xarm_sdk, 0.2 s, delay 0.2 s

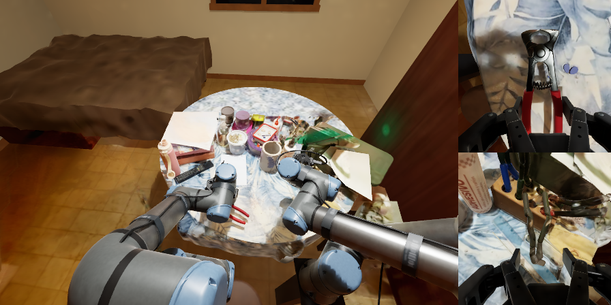R 362 -252 131, 32 -45 -84, -51 -82 25, 65. L 273 91 43, 1 -1 -100, 86 -51 1, 59. Camera -125 64 937, 64 3 -77, 3 -100 -2
right.set_servo_cartesian([362.1, -252.2, 130.8, 163.5, -29.3, -23.6])
right.set_gripper_position(629)
left.set_servo_cartesian([272.8, 90.6, 43.3, 179.6, 0.1, 59.3])
left.set_gripper_position(576)

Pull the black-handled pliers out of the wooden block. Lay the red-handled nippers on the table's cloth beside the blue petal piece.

right.set_servo_cartesian([366.3, -257.9, 117.1, 163.3, -29.3, -23.5])
right.set_gripper_position(630)
left.set_servo_cartesian([270.5, 116.3, 42.0, 179.5, 0.1, 63.1])
left.set_gripper_position(185)
